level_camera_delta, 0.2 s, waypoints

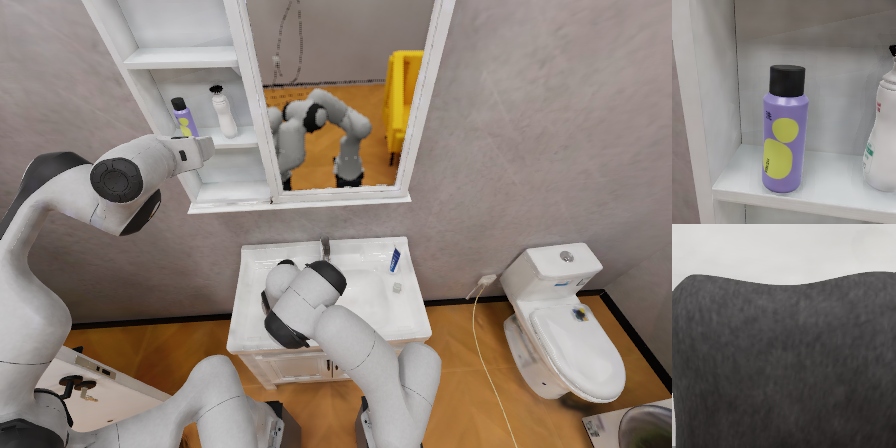R -164 1168 579, 10 99 5, 99 -10 7, 62. L -392 393 594, -19 38 91, 98 0 20, 63. Camera 1116, 0 76 66, 100 0 0

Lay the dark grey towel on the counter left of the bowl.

R467489517499501499459 L500499500500499500499
